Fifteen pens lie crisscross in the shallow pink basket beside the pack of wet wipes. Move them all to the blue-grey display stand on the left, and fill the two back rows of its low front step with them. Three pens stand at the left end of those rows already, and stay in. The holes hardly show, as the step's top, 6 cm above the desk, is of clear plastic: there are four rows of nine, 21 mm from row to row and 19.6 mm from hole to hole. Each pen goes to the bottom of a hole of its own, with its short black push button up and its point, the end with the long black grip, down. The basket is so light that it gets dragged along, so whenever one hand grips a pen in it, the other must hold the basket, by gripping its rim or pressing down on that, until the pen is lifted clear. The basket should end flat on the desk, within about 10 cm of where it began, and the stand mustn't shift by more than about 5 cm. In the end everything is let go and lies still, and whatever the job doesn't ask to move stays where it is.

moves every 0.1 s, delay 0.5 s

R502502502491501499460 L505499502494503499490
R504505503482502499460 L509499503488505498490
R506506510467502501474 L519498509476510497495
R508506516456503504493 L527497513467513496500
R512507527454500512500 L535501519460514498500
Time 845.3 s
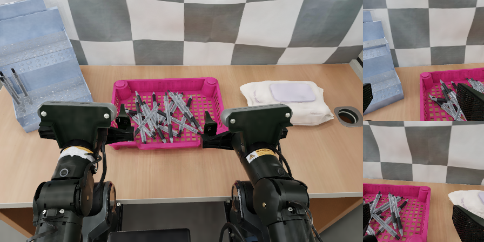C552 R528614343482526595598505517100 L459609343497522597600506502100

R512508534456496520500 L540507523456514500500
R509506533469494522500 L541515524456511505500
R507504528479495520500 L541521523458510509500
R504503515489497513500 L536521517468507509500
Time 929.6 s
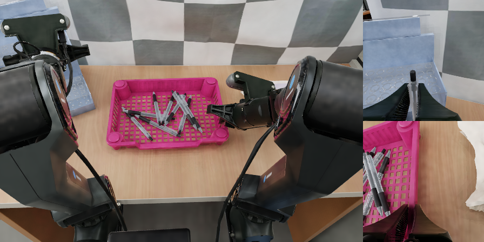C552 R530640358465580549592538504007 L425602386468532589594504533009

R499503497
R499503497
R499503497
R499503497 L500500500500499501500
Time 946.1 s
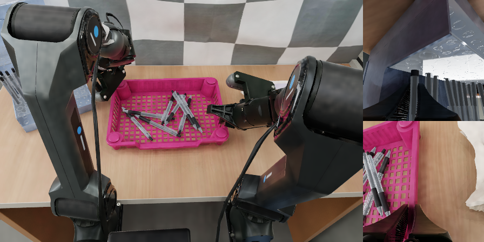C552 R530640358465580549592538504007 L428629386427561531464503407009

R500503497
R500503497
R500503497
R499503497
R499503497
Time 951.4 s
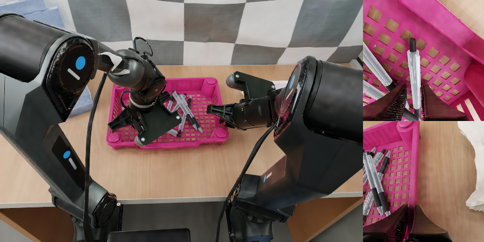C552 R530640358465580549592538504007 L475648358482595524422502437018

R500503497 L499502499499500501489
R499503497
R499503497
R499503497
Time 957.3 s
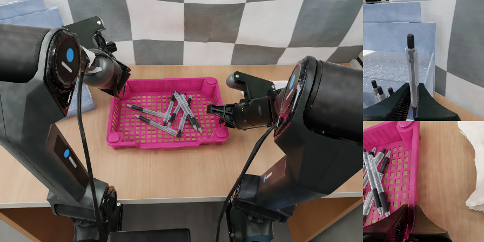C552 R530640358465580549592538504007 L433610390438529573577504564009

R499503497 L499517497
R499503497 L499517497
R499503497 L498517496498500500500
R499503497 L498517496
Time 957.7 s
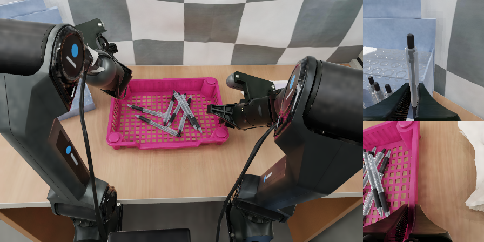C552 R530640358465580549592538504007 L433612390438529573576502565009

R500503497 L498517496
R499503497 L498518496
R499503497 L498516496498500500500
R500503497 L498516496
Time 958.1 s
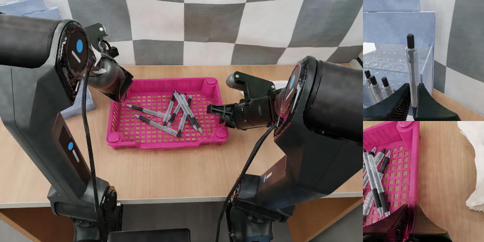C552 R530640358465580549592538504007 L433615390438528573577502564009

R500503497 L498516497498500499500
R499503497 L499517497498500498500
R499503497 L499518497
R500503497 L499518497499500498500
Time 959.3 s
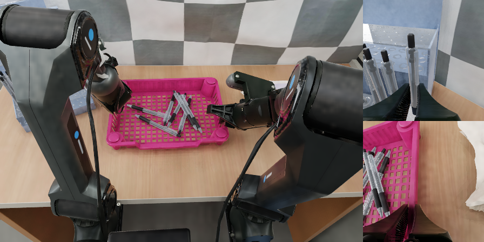C552 R530640358465580549592538504007 L432623390439529574576497565009

R500503497 L500508496
R499503497 L500506497
R499503497 L499504498
R499503497 L500502499
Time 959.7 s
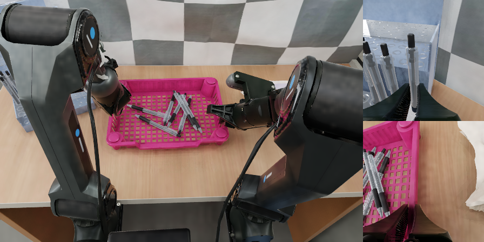C552 R530640358465580549592538504007 L432624390439529574577496564009

R499503497
R500503497
R499503497
R499503497 L500500500500500499505
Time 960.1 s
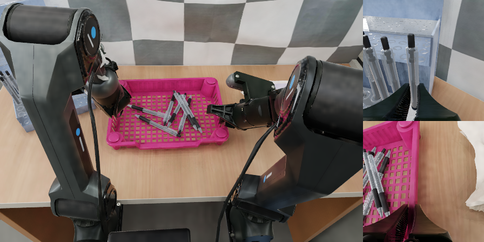C552 R530640358465580549592538504007 L432626389440530574577497564009

R499503497 L500500500500499499505
R500503497
R499503497
R499503497
R499503497
R500503497 L508496492
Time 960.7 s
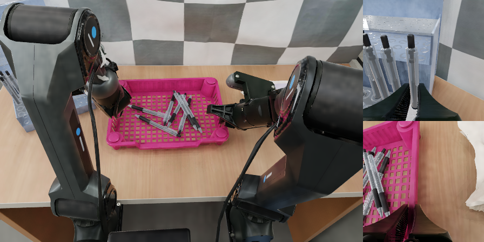C552 R530640358465580549592538504007 L432626389439530574577498564012

R499503497 L516493484500501499500
R499503497 L539497488499509486517
R500503497 L557502496499516474517
R499503497 L577509507495523463538
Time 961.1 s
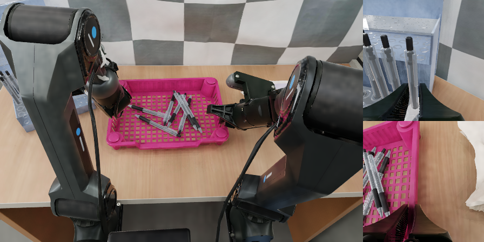C552 R530640358465580549592538504007 L432626389439531573577498564012

R499503497 L589513511491527458531
R499503497 L597510510485529459516
R499503497 L601504507482530461500
R499503497 L600501497475530467500
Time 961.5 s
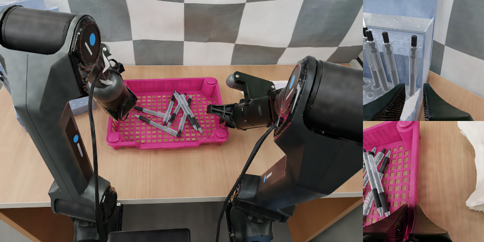C552 R530640358465580549592538504007 L442625386448537577580488559029

R500503497 L598501488469530471500
R499503497 L584499476462529479500
R499503497 L570501466456526486500
R500503497 L541500455453522498500
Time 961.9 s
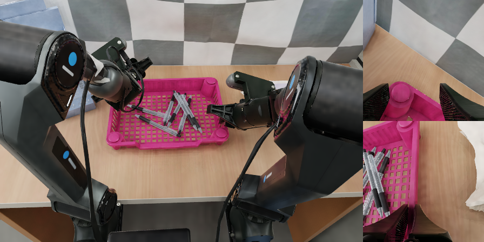C552 R530640358465580549592538504007 L471630389495562579581456539059

R499503497 L520497449452519506500
R499503497 L501494455461513510500
R499503497 L491493462470508512500
R500503497 L491495477483504508500
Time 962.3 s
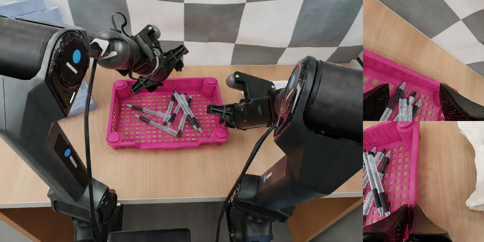C552 R530640358465580549592538504007 L500629386537581546577445533059

R500503497 L493497488491502505500
R499503497 L496499496496501502500
R499503497 L497500498
R500503497 L497500499
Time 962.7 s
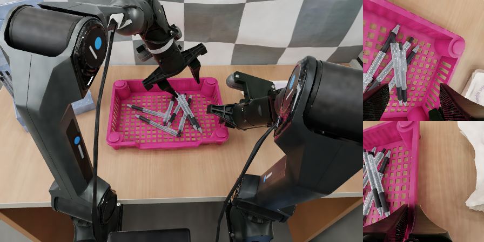C552 R530640358465580549592538504007 L505627373536593500586467540059

R499503497 L497500499
R499503497 L497500499
R499503497 L498500500
R500503497
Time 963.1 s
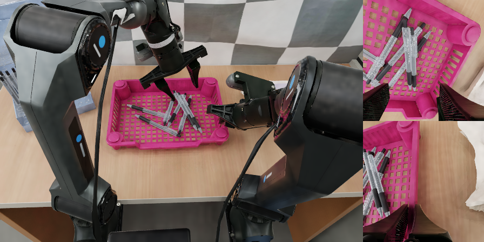C552 R530640358465580549592538504007 L505627370533594494587472541059

R500503497
R499503497
R499503497
R500503497 L502510499501500500460
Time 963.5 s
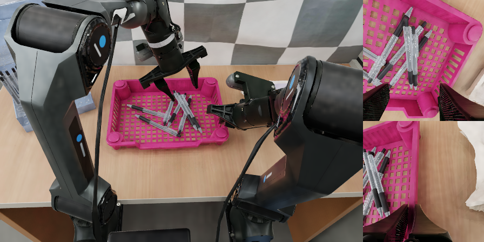C552 R530640358465580549592538504007 L504627370533594492587473540059

R500503497 L504519497501500500460
R499503497 L505532497501500500474
R499503497 L506539498501500500493
R499503497 L507537500
R499503497 L507533502
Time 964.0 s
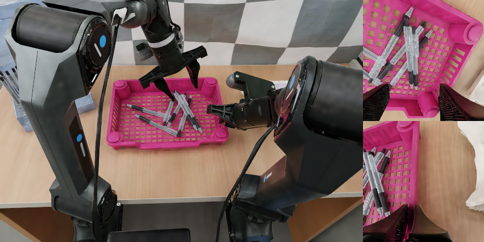C552 R530640358465580549592538504007 L504627370532594492588473540045

R500503497 L507525502
R499503497 L506519502
R499503497 L505512500
R499503497 L504506500
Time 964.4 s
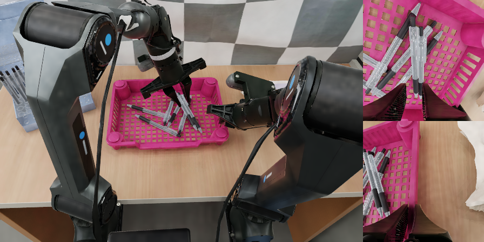C552 R530640358465580549592538504007 L504638369531595491588475541018

R500503497 L503504499
R500503497 L503504498
R499503497 L503504498
R499503497 L503504498
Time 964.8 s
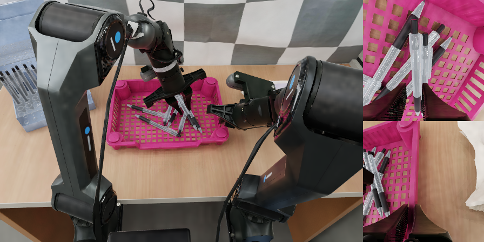C552 R530640358465580549592538504007 L505644370531595492588474541018

R499503497 L502504498
R499503497 L501503498
R500503497 L500503498
R500503497
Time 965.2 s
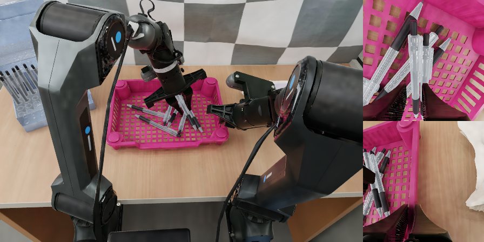C552 R530640358465580549592538504007 L506644370532595493588474541018

R499503497 L500498501
R499503497 L501497502
R500503497 L501497502
R499503497 L501497502
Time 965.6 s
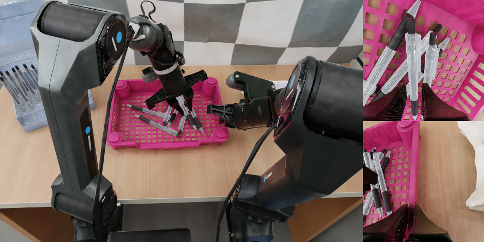C552 R530640358465580549592538504007 L506645369532594492588474541018

R499503497 L501497501
R500503497 L501498501
R500503497 L500498501
R499503497 L500498502
R499503497 L500498501
R500503497 L500498501
R499503497 L500498501
R499503497 L500498501
R500503497
R500503497
R499503497
R499503497
R500503497 L500500500500500500489
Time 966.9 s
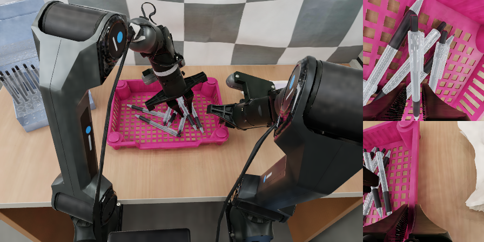C552 R530640358465580549592538504007 L506645369532594492588474540018

R500503497 L500500500500500500489
R499503497
R499503497
R499503497
R499503497
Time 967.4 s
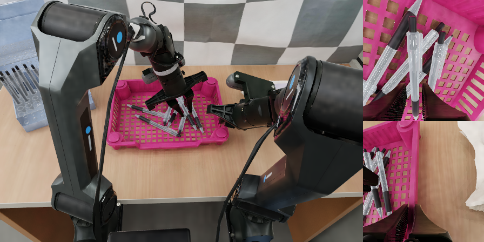C552 R530640358465580549592538504007 L506645369532594493588473540011

R500503497 L499490500
R499503497 L499479500
R499503497 L498467500
R500503497 L496462498
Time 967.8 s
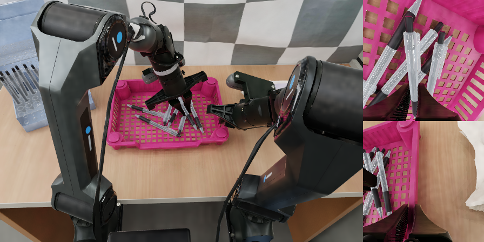C552 R530640358465580549592538504007 L506645369532594493588473540009

R500503497 L478457500511496500500
R499503497 L461453503522493499500
R499503497 L439456504535489501500
R499503497 L426463506544487504500
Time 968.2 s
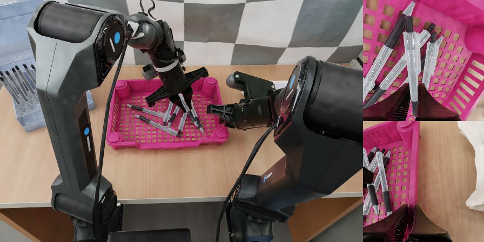C552 R530640358465580549592538504007 L507639370533594494587471539009

R499503497 L416472504548485510500
R500503497 L412477503549484515500
R500503497 L410482503545482523500
R499503497 L408485503541480528500
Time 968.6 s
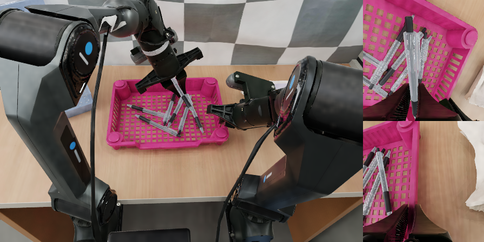C552 R530640358465580549592538504007 L497623370535592515584462539009

R499503497 L407487503533479532500
R499503497 L407488503527479534500
R499503497 L408490501518479537500
R500503497 L409492499512478539500
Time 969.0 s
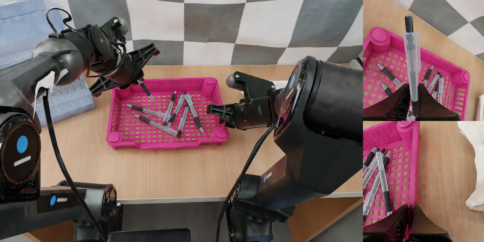C552 R530640358465580549592538504007 L469614370517573566583454531009

R499503497 L414500498505479535500
R499503497 L421508498501481529500
R499503497 L445515503499489518500
R499503497 L465515508500496510500
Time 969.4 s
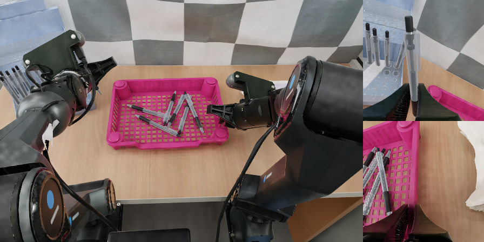C552 R530640358465580549592538504007 L439609370476546586589474539009

R500503497 L484510508501500504500
R500503497 L494504507
R499503497 L498499504
R499503497 L499499503
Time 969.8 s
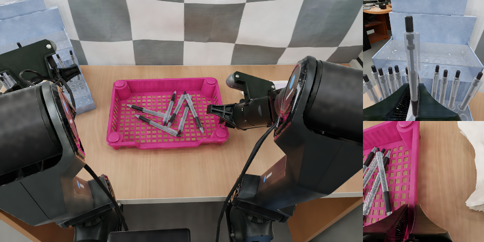C552 R530640358465580549592538504007 L413612369445531577581501558009

R499503497 L500499503
R499503497 L500499503
R500503497 L500499502
R500503497
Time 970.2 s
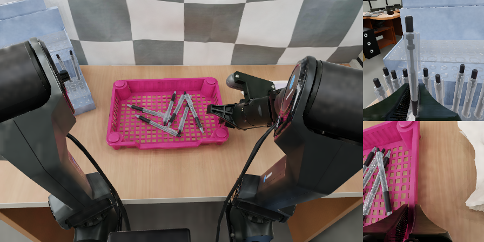C552 R530640358465580549592538504007 L409614371444530577581504558009

R499503497
R499503497
R499503497
R499503497 L499499501500502500500
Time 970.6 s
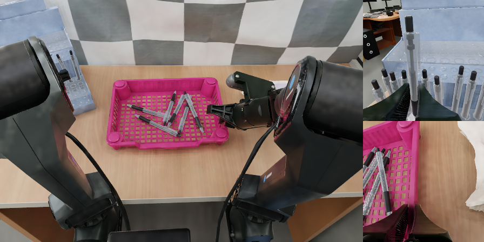C552 R530640358465580549592538504007 L409614371444529577582504558009

R500503497 L498497502501504501500
R500503497 L498497503501508501500
R499503497 L499497503501512501500
R499503497 L501499502500513501500
R500503497 L504502501499514500500
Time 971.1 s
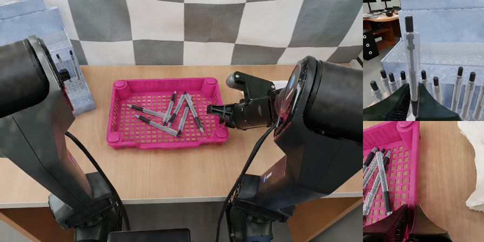C552 R530640358465580549592538504007 L409614372444529578582504557009

R499503497 L505504499499511499500
R499503497 L505505498499508498500
R500503497 L503503498499504499500
R500503497 L501501499
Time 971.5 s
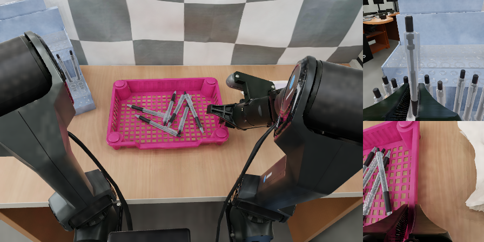C552 R530640358465580549592538504007 L408613372452527583587504549009

R499503497
R499503497
R500503497
R500503497
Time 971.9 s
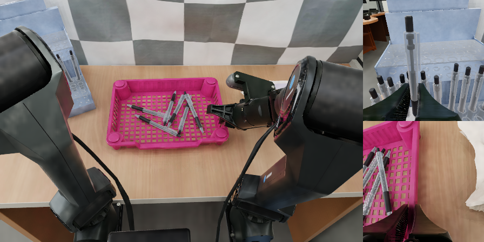C552 R530640358465580549592538504007 L409614372461529588592503539009

R499503497
R499503497
R499503497 L501502500
R499503497 L501503500500499501500
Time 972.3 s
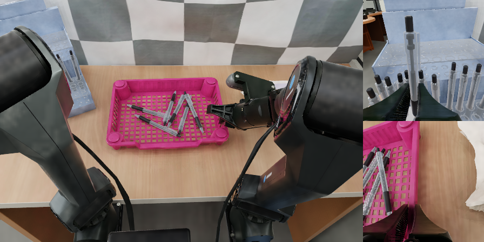C552 R530640358465580549592538504007 L409614372462529588592504539009

R499503497 L500506499
R499503497 L500509499
R500503497 L502511498
R499503497 L502512498
R499503497 L502509497
R500503497 L501509497
R500503497 L501510497
R499503497 L500512497
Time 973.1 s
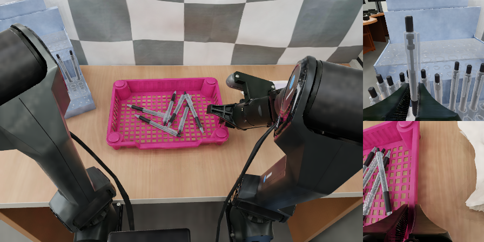C552 R530640358465580549592538504007 L408615372461528588592504540009

R499503497 L500513496
R500503497 L500513496500499499500
R499503497 L500512496
R499503497 L500512497
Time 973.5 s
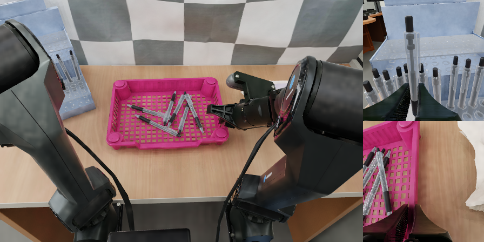C552 R530640358465580549592538504007 L409617372462528588592504539009

R499503497 L500512497500499499500
R499503497 L500510497
R500503497 L500509497500499499500
R499503497 L500510497500499499500
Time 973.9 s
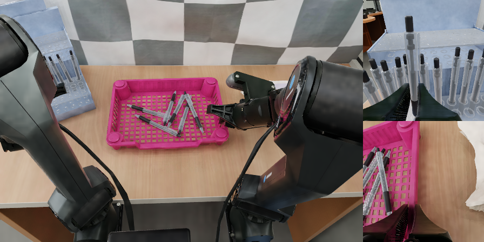C552 R530640358465580549592538504007 L409621372462528588592503539009

R499503497 L500511497500499498500
R499503497 L500511497
R499503497 L500511497501499498500
R499503497 L501511497
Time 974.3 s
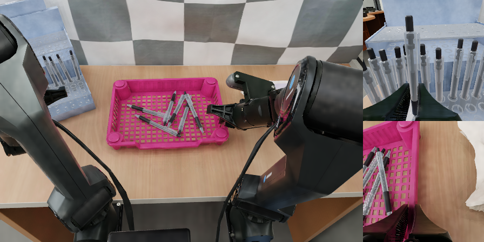C552 R530640358465580549592538504007 L408623372462528588592502539009

R499503497 L501511497501499498500
R499503497 L501511497
R500503497 L500509497
R500503497 L500506496
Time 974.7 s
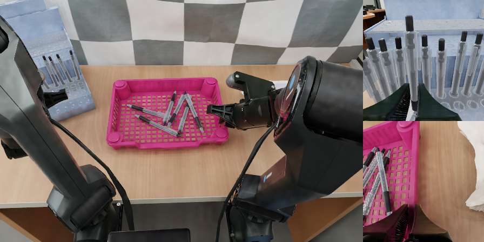C552 R530640358465580549592538504007 L408626372462528588592499539009

R499503497 L501504496
R499503497 L501503497
R500503497 L502503497
R499503497 L502503497
